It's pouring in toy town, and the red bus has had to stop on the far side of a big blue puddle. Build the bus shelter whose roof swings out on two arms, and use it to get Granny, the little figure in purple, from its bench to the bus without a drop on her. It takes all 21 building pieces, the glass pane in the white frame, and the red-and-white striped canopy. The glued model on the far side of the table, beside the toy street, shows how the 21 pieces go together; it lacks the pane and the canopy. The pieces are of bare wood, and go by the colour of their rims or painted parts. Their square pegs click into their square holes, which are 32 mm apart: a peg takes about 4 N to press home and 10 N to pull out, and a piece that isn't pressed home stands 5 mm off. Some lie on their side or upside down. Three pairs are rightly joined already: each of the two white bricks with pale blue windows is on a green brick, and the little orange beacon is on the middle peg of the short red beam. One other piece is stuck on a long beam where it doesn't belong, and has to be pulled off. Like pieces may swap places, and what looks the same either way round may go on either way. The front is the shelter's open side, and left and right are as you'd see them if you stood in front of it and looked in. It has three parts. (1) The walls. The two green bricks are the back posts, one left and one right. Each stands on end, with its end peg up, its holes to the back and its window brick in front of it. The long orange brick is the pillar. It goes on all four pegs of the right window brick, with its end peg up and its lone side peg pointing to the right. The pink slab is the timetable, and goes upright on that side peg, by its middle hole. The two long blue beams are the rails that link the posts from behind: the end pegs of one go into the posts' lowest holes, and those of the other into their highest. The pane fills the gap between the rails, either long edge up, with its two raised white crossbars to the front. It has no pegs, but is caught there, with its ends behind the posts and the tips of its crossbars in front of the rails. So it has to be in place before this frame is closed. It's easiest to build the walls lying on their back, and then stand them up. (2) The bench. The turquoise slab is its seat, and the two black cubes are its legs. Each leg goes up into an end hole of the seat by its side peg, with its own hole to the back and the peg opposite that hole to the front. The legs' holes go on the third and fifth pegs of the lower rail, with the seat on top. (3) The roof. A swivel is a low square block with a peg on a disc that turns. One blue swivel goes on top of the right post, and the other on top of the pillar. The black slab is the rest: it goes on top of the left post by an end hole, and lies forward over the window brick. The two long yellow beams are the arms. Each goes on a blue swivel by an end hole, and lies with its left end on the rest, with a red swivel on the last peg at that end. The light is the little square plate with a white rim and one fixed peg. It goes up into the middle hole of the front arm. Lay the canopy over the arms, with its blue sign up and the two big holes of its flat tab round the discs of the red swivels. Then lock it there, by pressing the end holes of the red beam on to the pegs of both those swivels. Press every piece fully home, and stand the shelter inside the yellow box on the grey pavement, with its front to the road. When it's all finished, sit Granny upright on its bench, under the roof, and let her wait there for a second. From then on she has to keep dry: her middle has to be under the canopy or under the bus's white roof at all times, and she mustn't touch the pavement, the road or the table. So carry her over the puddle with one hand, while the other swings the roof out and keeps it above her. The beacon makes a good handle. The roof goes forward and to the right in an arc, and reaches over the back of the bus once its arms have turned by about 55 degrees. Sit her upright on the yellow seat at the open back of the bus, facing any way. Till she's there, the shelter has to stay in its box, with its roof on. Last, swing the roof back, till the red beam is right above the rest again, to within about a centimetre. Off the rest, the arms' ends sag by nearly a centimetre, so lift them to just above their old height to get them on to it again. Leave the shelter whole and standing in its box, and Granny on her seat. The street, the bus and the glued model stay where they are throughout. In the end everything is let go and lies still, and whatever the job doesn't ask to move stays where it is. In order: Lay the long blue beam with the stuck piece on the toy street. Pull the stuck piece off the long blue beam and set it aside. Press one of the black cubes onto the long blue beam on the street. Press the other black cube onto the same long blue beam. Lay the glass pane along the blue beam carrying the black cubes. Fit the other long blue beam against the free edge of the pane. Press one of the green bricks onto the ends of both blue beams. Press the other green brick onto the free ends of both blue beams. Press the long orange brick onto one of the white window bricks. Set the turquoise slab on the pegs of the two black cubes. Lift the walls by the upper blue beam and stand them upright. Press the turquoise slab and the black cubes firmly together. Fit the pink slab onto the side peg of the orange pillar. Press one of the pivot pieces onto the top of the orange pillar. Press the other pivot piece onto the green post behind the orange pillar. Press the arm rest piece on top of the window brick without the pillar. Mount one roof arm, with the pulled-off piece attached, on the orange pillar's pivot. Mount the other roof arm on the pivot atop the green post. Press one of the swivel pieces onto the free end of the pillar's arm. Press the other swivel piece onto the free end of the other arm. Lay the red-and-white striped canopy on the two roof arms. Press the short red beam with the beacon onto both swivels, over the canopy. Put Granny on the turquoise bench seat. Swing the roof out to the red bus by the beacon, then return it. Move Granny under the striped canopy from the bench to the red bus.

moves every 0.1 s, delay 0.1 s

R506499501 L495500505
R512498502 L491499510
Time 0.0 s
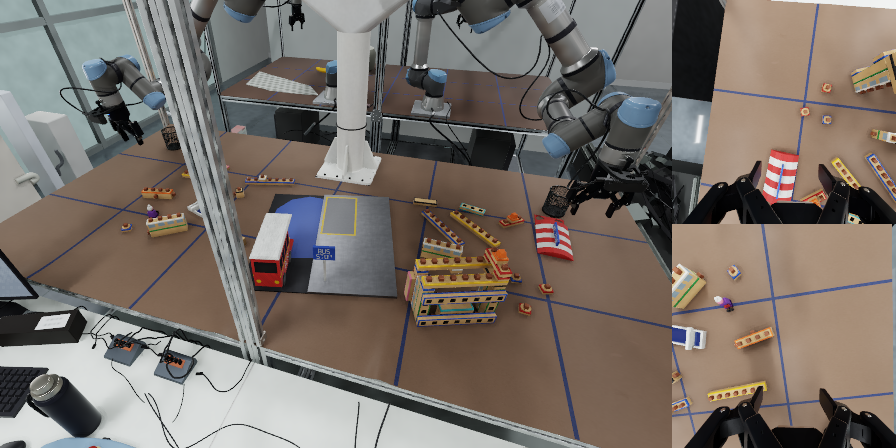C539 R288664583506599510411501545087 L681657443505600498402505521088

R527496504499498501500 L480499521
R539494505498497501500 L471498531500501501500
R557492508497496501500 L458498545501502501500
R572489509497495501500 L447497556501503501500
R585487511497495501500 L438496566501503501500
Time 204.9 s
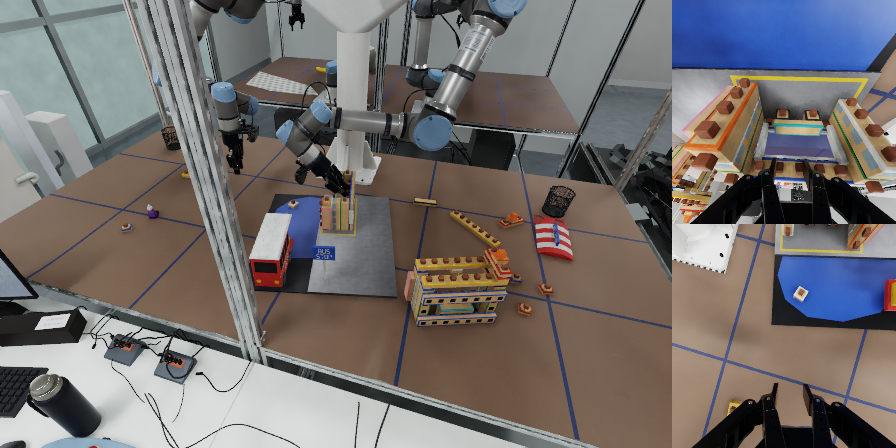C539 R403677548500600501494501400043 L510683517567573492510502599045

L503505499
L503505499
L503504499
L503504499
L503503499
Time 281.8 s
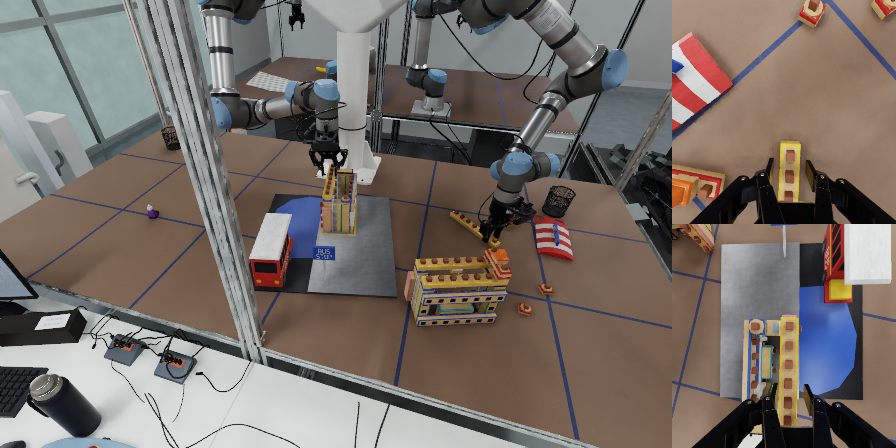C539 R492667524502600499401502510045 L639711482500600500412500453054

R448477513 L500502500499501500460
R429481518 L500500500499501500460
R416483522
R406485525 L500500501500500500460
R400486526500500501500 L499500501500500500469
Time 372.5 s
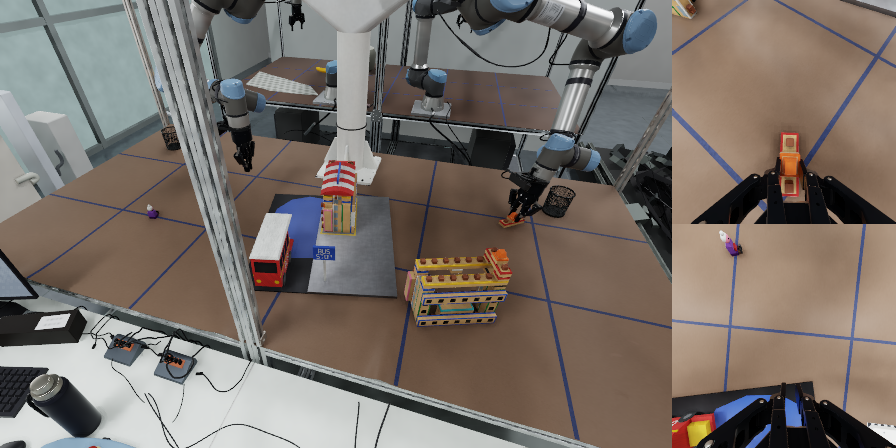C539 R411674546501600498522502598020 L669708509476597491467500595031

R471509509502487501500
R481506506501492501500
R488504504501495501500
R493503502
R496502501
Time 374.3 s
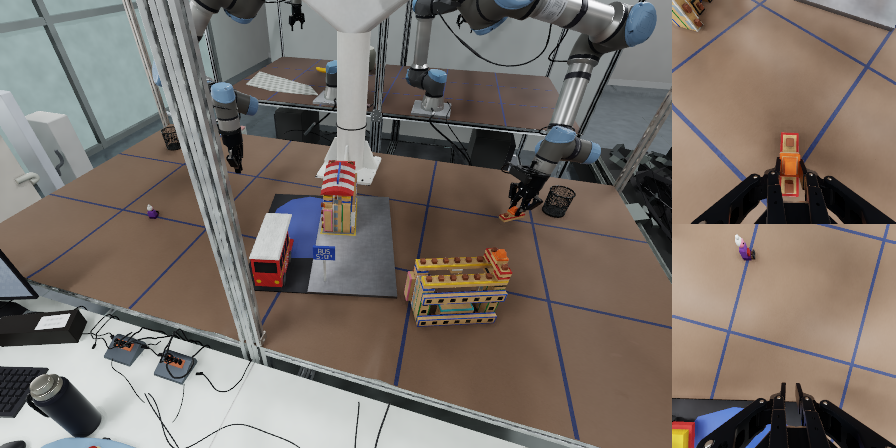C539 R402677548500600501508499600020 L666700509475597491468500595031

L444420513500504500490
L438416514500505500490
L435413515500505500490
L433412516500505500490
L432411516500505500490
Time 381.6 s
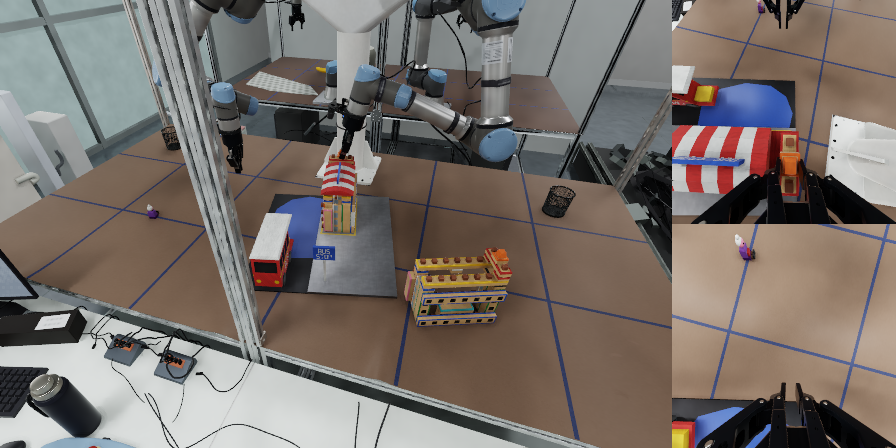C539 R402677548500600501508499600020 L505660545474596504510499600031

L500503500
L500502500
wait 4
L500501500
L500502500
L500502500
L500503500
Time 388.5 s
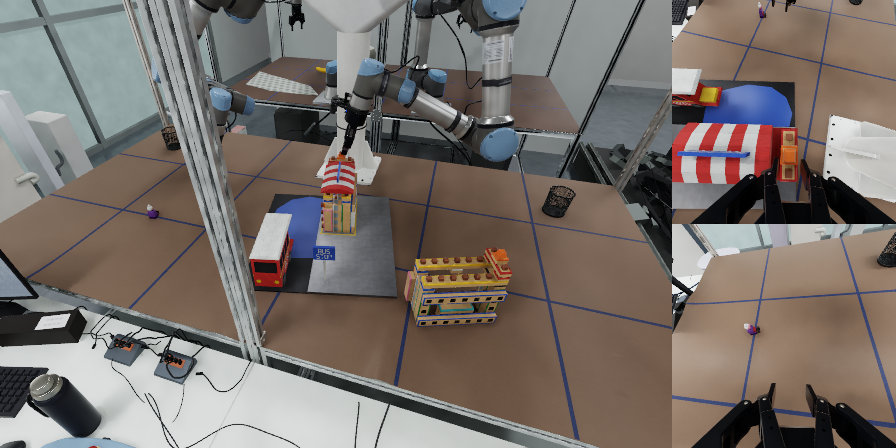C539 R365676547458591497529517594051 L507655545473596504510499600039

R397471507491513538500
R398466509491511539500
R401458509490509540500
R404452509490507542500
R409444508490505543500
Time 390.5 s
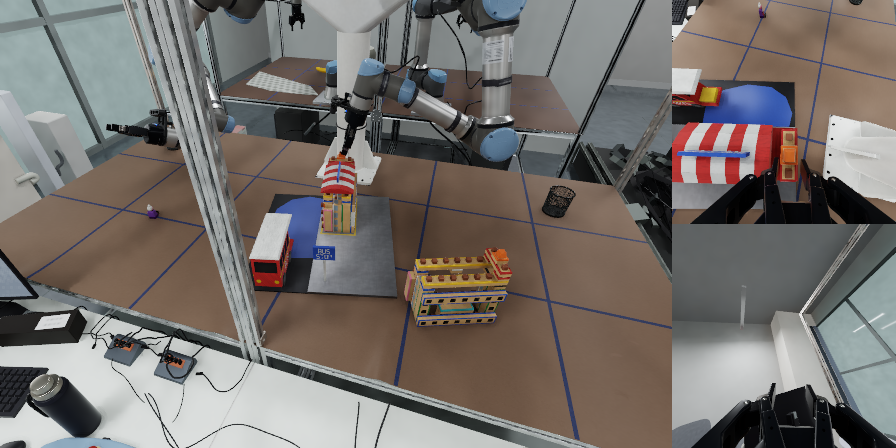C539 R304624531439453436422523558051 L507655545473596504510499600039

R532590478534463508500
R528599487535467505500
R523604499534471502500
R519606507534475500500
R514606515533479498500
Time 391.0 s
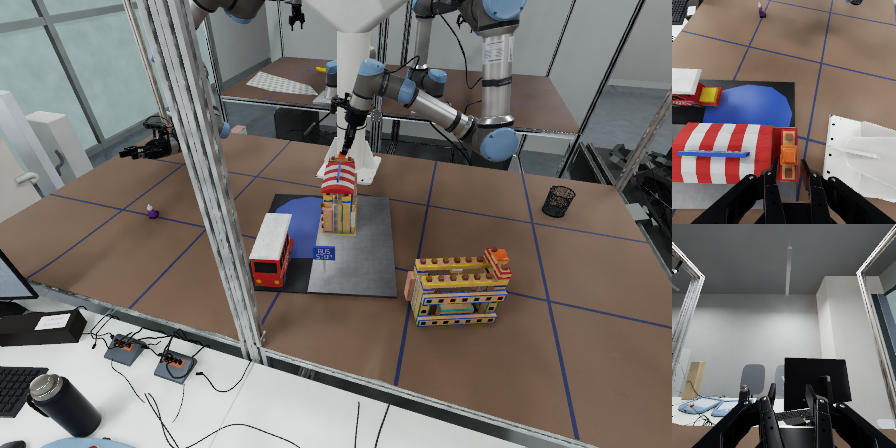C539 R313649524473476407404500528051 L507655545473596504510499600039

R511605521532482496500
R507604527530485496500
R504603530529487495500
R502593529524490496500
R501583526519493496500
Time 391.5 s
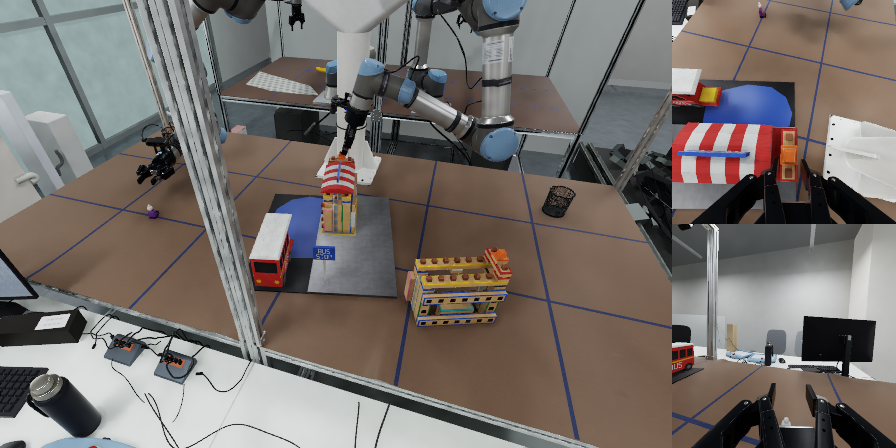C539 R317680529491508401400498508051 L507655545473596504510499600039

R501564518513495497500
R501548512508497498500
R501531507505498499500
R501518504
R500510502
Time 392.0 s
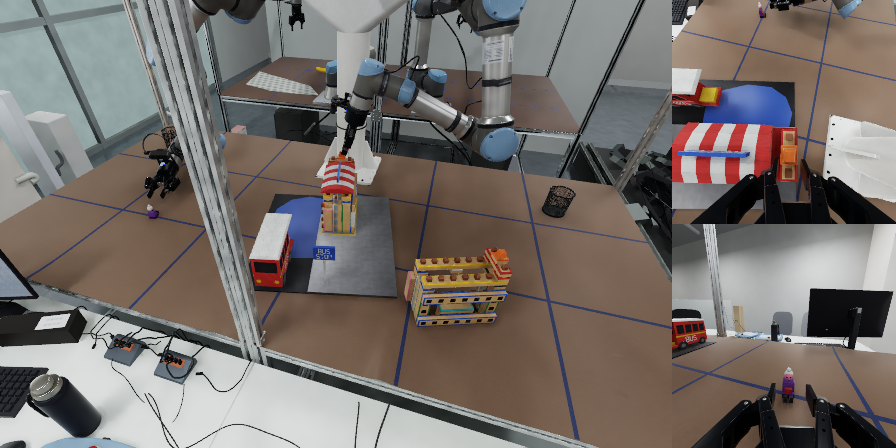C539 R317699534497522402400500503051 L507655545473596504510499600039

R500505501
R500503500
hold
hold
hold
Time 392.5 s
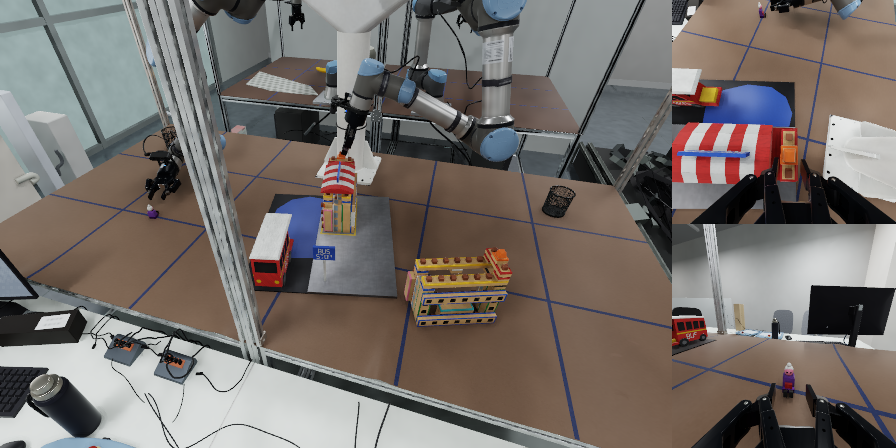C539 R317701535497523403400500503051 L507655545473596504510499600039

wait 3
R500504495
R500508490500502500500
R500515480
R499521472500504500500
R498519470500504500500
R498516471
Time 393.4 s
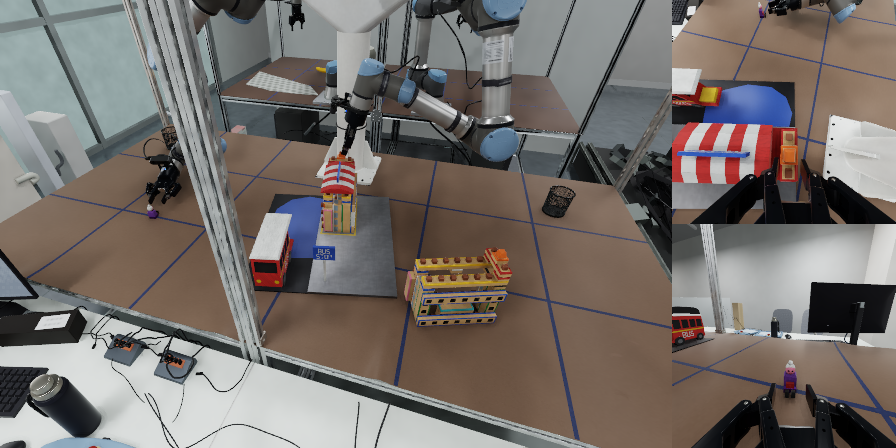C539 R318704531496523403400500504051 L507655545473596504510499600039

R497511475
R497507478
R497505482
R498503484
R498502488
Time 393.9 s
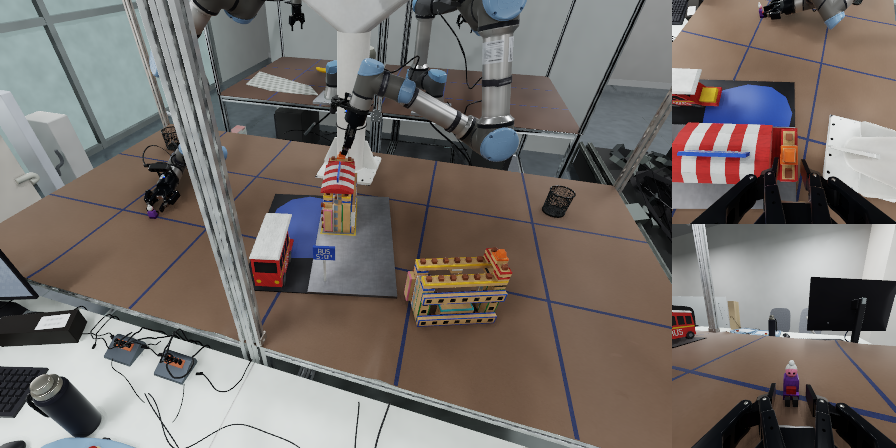C539 R317708523494523403400501506051 L507655545473596504510499600039

R498501491
R498501495500500501460
R498500497500500501460
R498500498500500501460
hold
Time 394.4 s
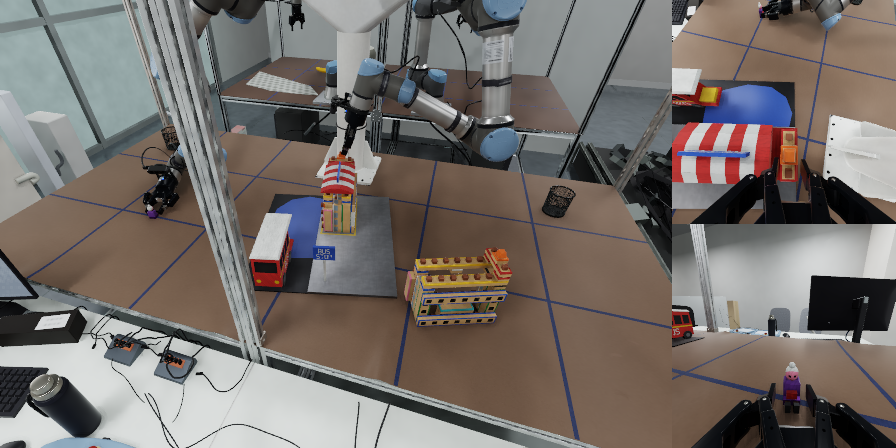C539 R317708521494523403400500506046 L507655545473596504510499600039

R499499499499500500460
R499499500499500500473
R500499500500500500474
R500499500500500500474
R500500501
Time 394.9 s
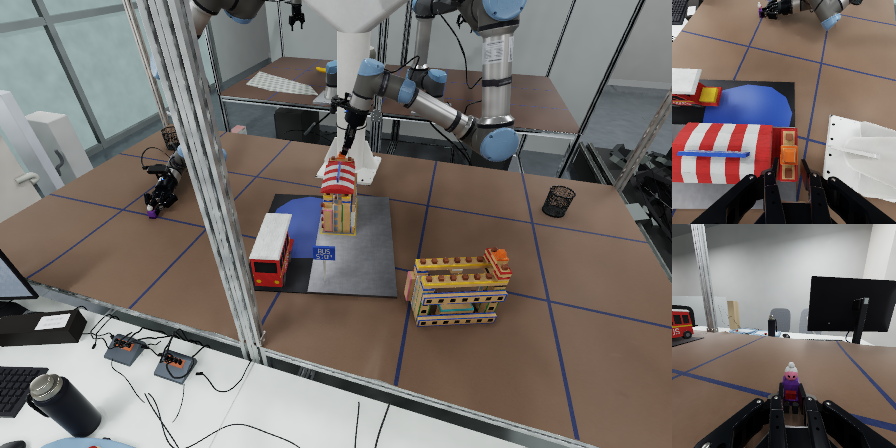C539 R317708521494523403400500506026 L507655545473596504510499600039

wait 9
R500493500
R500486500
R503477499
R505470499499499500490
R516472499499496500490
R526477499499493500490
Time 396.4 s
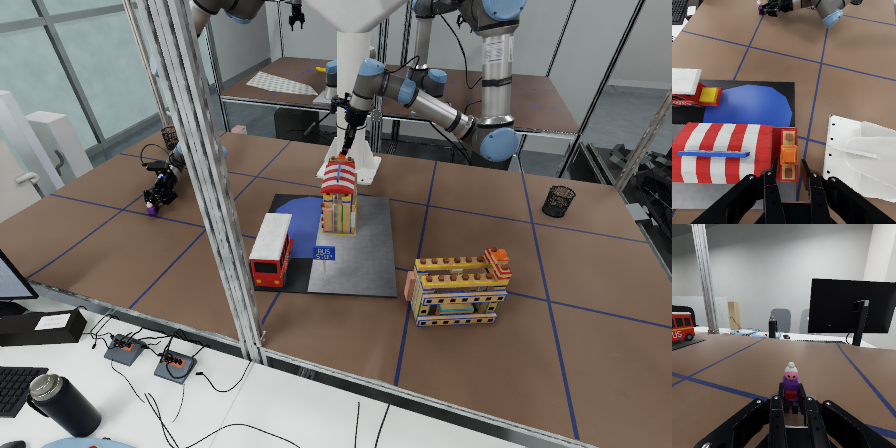C539 R318704521495523403400500505026 L507655545473596504510499600039

R543483500500488500490
R558488500500484500490
R576490500500480500490
R591492500499476500490
R601492500499473500490
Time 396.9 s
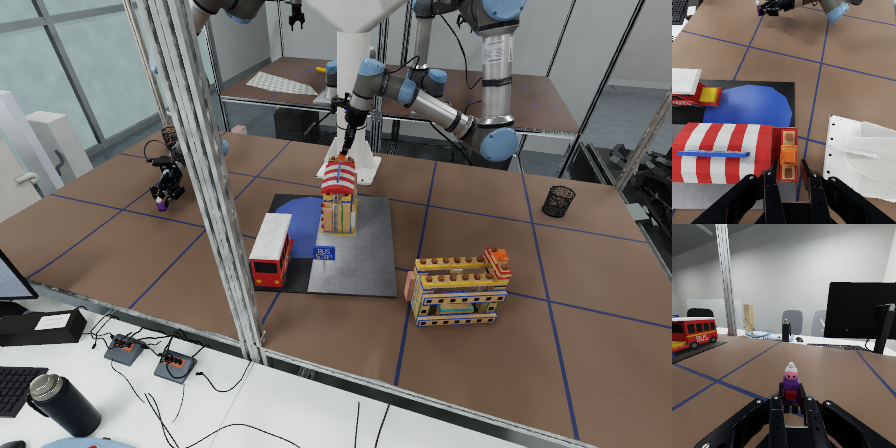C539 R331699521507523403400500493026 L507655545473596504510499600039

R607493500499472501490
R610493501499471501490
R612493501499471501490
R614492501499470500490
R614492501499470500490
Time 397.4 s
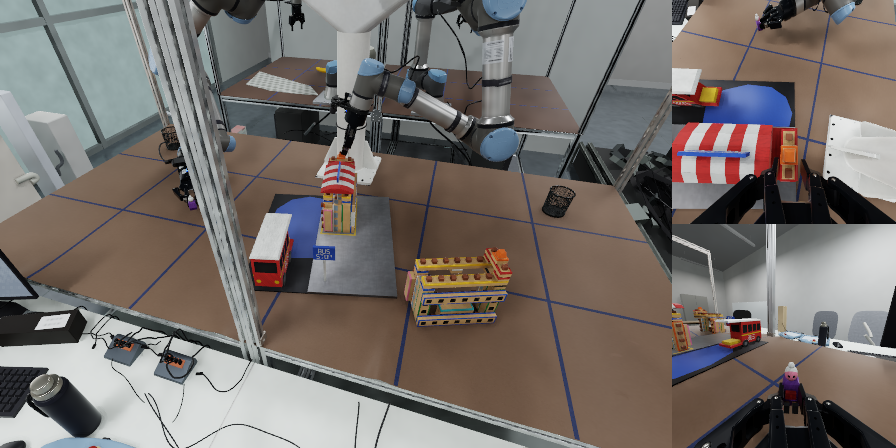C539 R363698521534523409406500465026 L507655545473596504510499600039

R614492501499470500490
R614492501499470500490
R614492501499470500490
R614491501499470500490
R613491501499470500490
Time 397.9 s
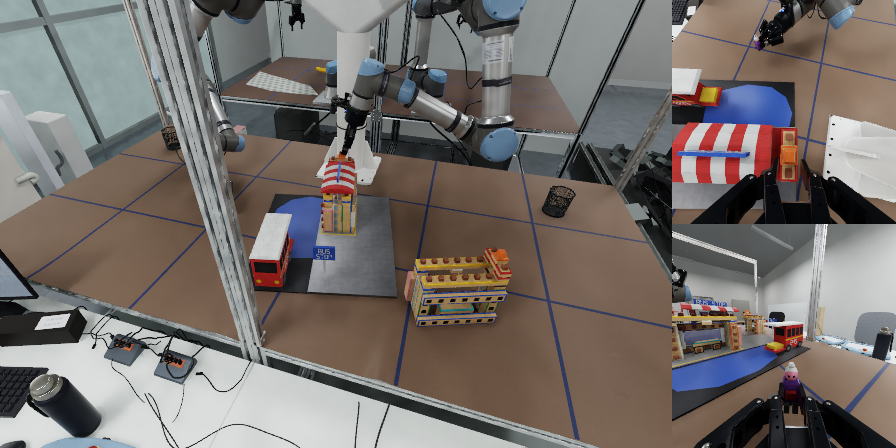C539 R397696521561522424422500438026 L507655545473596504510499600039

R613492502499470500490
R613492502499470500490
R612493502499470500490
R611494502499470500490
R611493502499471500490
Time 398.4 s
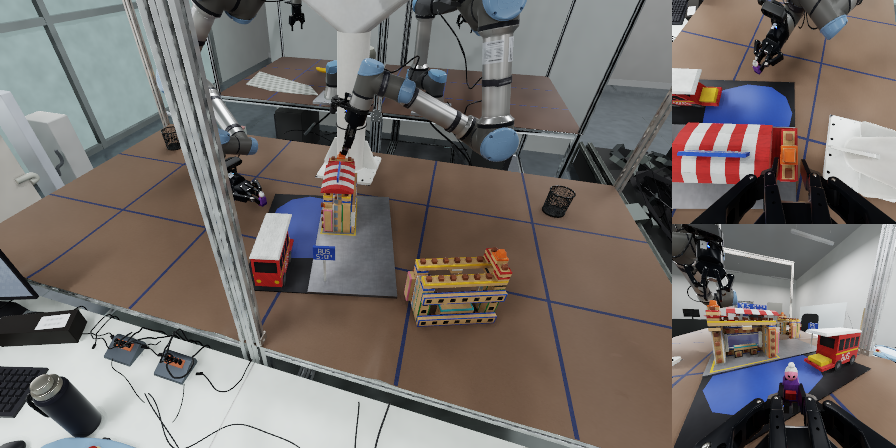C539 R431693521581522446445499416026 L507655545473596504510499600039

R609493502499471500490
R607493502499472501490
R598494502499474501490
R590494502499476501490
R577495501500479500490
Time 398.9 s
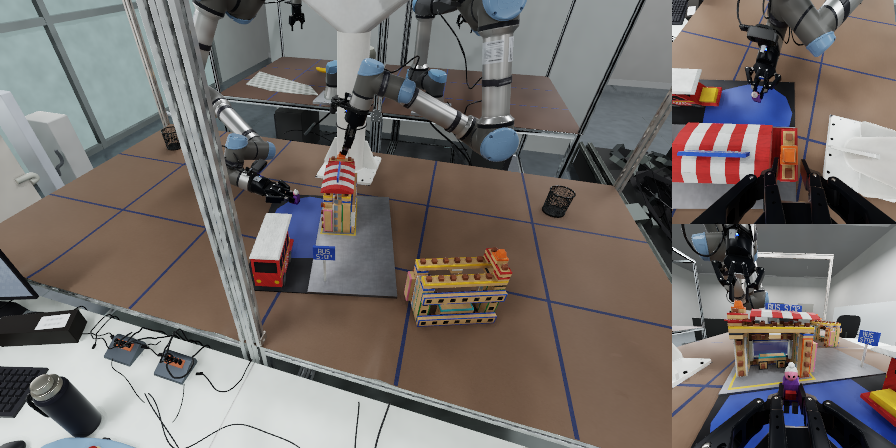C539 R463692521594522472472499404026 L507655545473596504510499600039

R566496501500482500490
R550497501500487500490
R538497500499490500490
R524498500499494500490
R515499500499496500490
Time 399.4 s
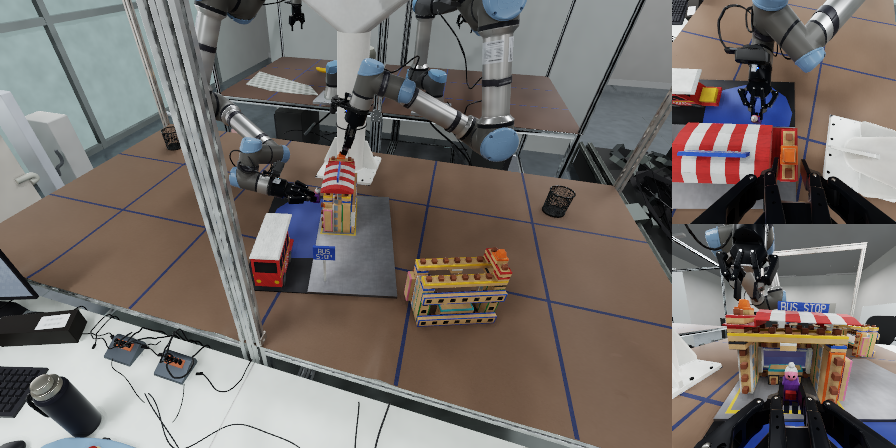C539 R481691522597522489489499401026 L507655545473596504510499600039

R508499499
R504499499
R503499499
R502499499
hold
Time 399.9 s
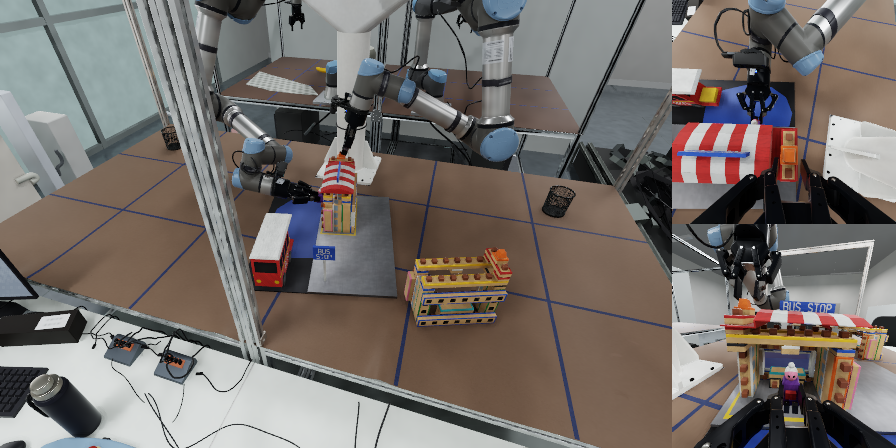C539 R484691522597522491491498400026 L507655545473596504510499600039

hold
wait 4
L505498498500500498500
L510496496499500496500
L521492491499500491500
L531487486498500488500
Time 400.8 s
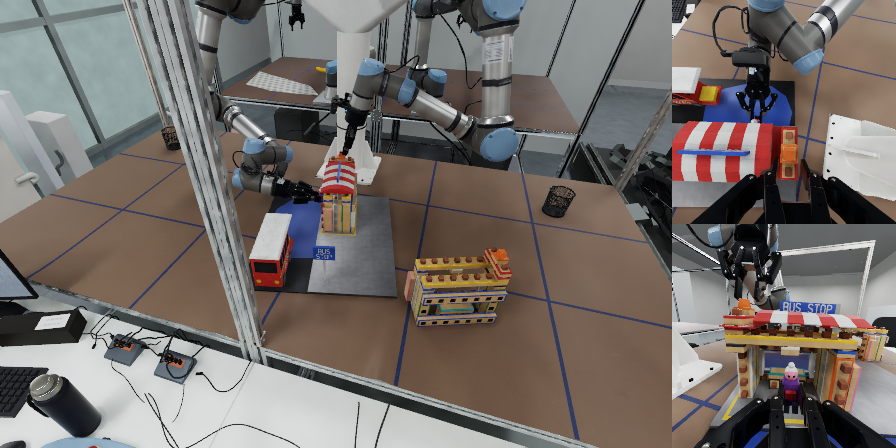C539 R484690522597522491492498400026 L508655545475597504510499600039

L546482480498500483500
L558478474497500479500
L567480468497500480500
L573482463498500483500
L569487463498500488500
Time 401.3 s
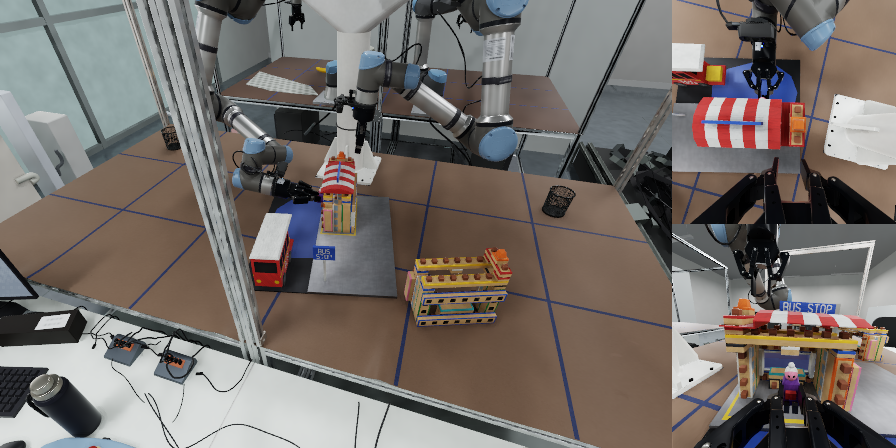C539 R484690522597522491492498400026 L521650538492600501510500600039

L565492463499500493500
L552496467500500496500
L540498471
L522500473
L506501474
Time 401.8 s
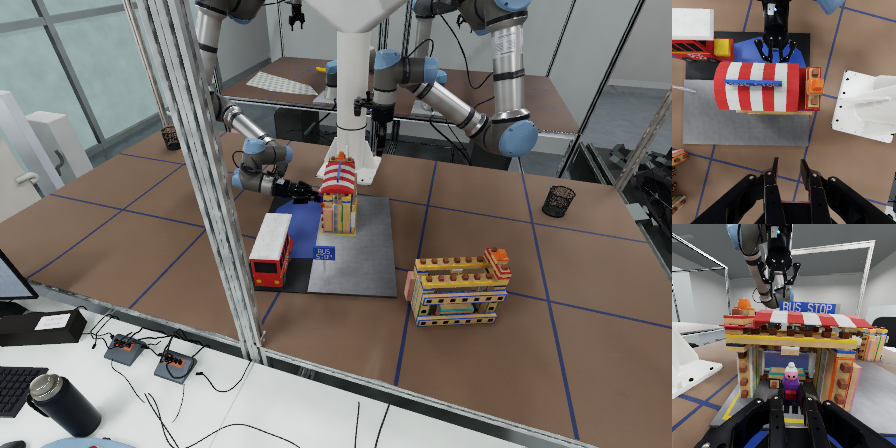C539 R484690522597522491492498400026 L539648528500600500510500600039

L496508480500500503500
L491517484500500506500
L489530490501500511500
L488542495501500515500
L485559498502500521500
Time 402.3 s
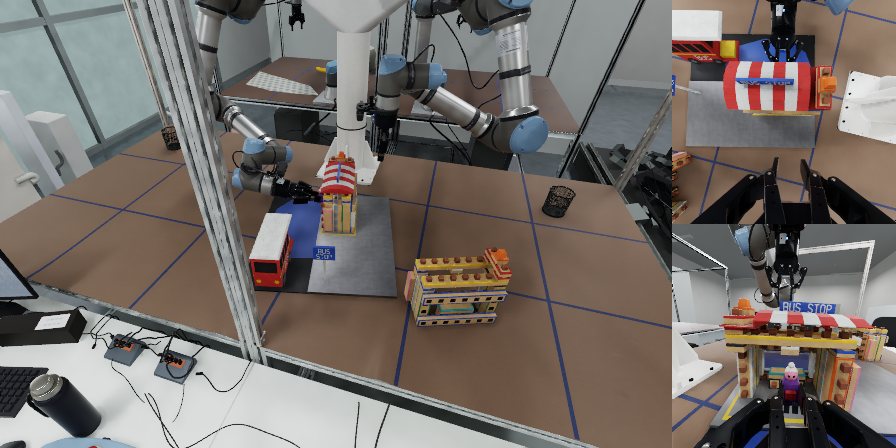C539 R484690522597522491492498400026 L538651522495600501510500599039

L483572501502500526500
L481585503503500531500
L480593503503500534500
L481595504503500535500
L482595504503500536500
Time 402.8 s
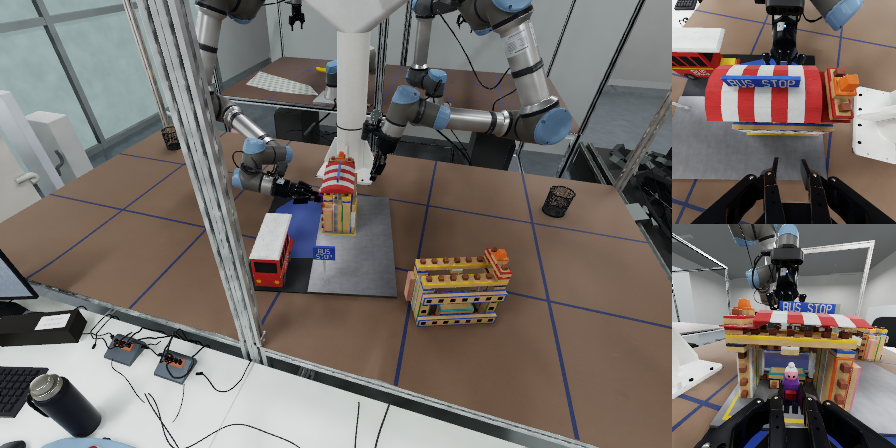C539 R484690522597522491492498400026 L531672522469595503510501599039

L484590504503500534500
L486583504503500531500
L489571504503500527500
L492559503503499522500
L494543503502499517500
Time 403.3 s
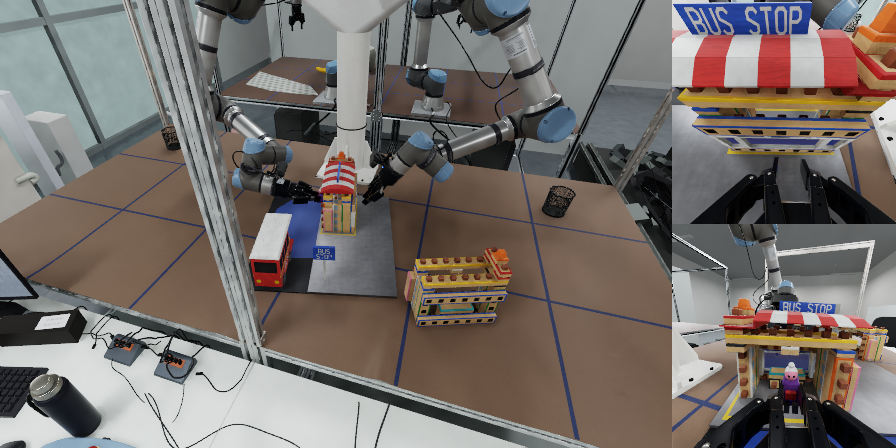C539 R484690522597522491492498400026 L526697523439579505510501599039

L495532502502500512500
L497521501501500508500
L498513501501500504500
L499507500
L500504500
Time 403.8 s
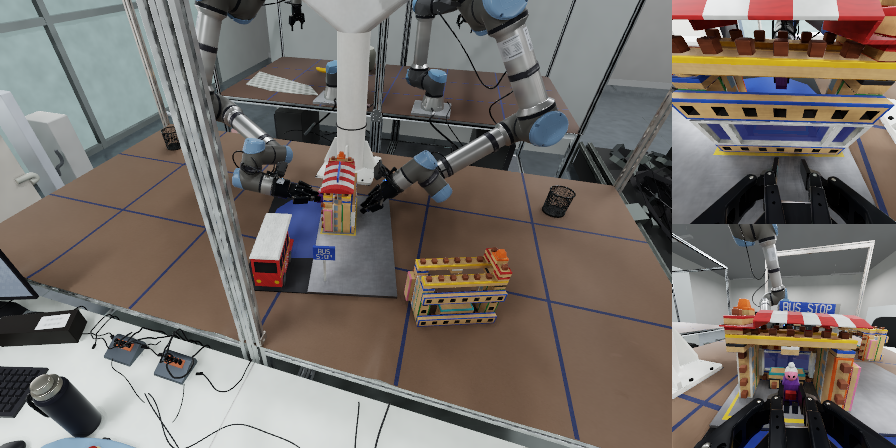C539 R484690522597522491492498400026 L524706523430571507510501600039

L501503500
L501502500
hold
hold
hold
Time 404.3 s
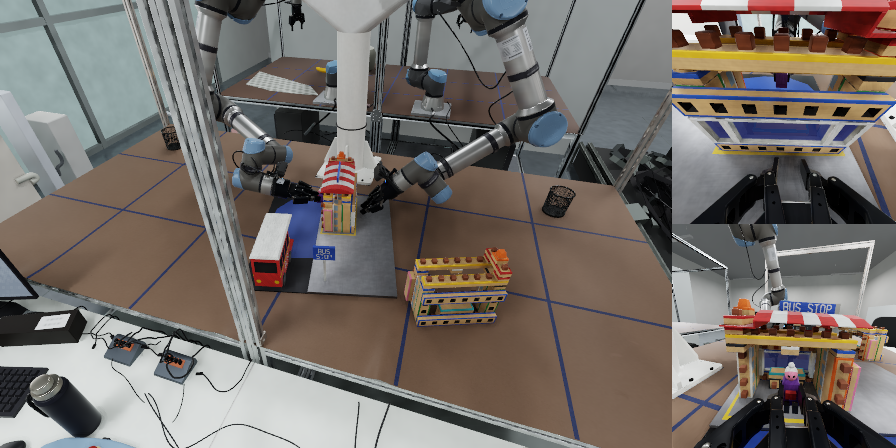C539 R484690522597522491492498400026 L524707523430571507510500600039

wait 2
L497500500
L495500501
L492500501500499500500
L491500502
L491500501
L492500501
L494500501
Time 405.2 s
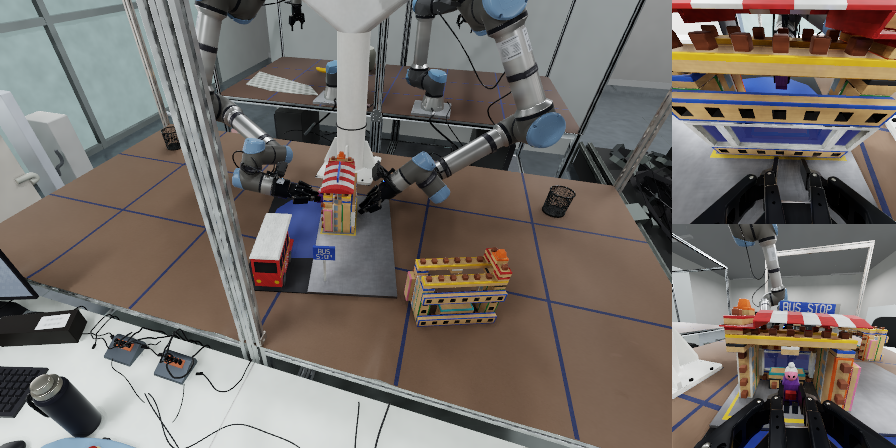C539 R484690522597522491492498400026 L522707524430571506509500600039

L495501501
L496501500
L496500500
L496500500
L496500500
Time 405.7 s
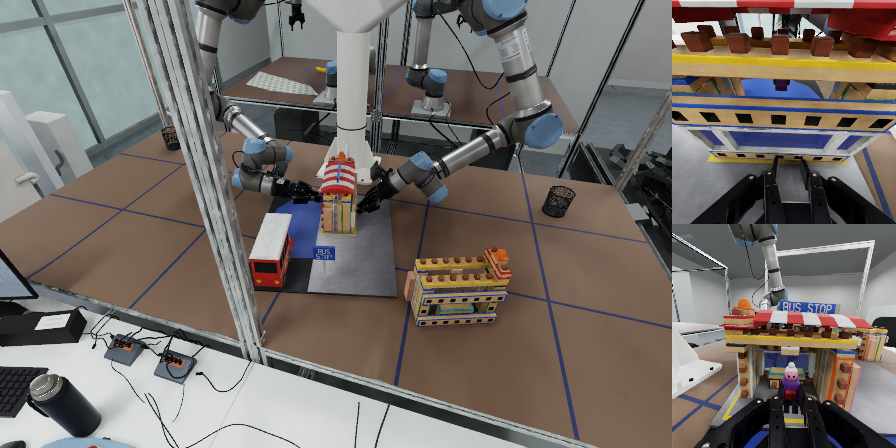C539 R484690522597522491492498400026 L521707524430571506509500600039

L496500500
L496500500
L497500500
hold
hold
